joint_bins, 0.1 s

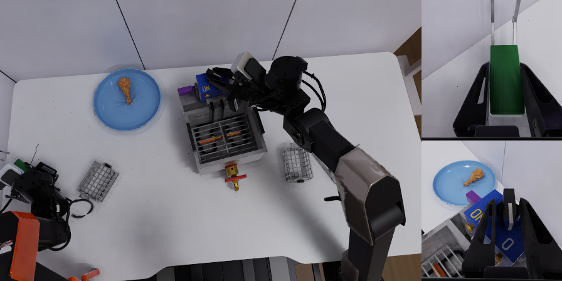R joints 24 121 -98 -8 29 -10, 490 -20 223, 56 78 -27, 82 -58 2, 23. L joints 13 111 -20 -67 30 -16, 358 508 47, 61 68 -41, 74 -67 0, 28. Camera 168 20 837, 27 -3 -96, -10 -100 0

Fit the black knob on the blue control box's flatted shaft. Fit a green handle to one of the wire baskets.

125 121 136 131 130 125 63 128 128 128 128 128 128 0
